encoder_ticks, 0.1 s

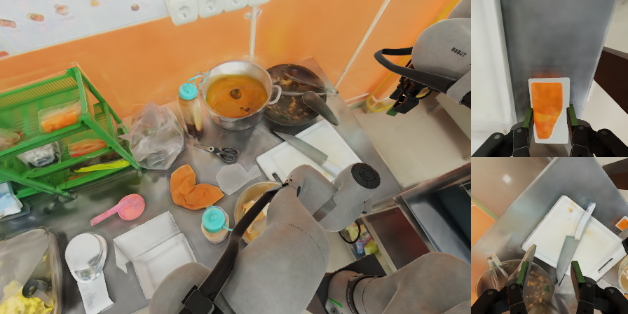R joints 22 -10 -52 -121 -8 114 111, 438 -586 303, 0 0 -100, -71 71 0, 58. L joints -57 46 -12 -88 9 132 9, 263 -342 20, -4 1 -100, -98 -19 4, 44. Camera 215 3 878, 38 -16 -91, -38 -92 0
2299,1936,1453,676,1952,3349,3307,58,1395,2577,1913,1043,2152,3555,2150,44

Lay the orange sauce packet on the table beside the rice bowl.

2299,1936,1453,676,1952,3349,3307,58,1380,2572,1923,1035,2175,3574,2142,4
